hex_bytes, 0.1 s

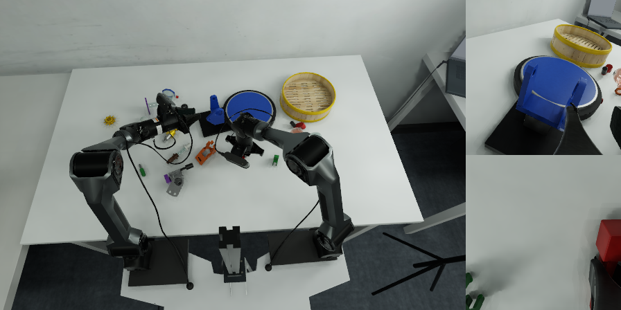R 33 908 479, 5 100 8, -90 1 44, 7. L -146 770 566, 80 27 53, 59 -22 -78, 29. Camera 924, -1 89 46, 100 1 0

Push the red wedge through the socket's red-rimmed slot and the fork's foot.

7FC7F7799800800800FFF800800800800800800B3F
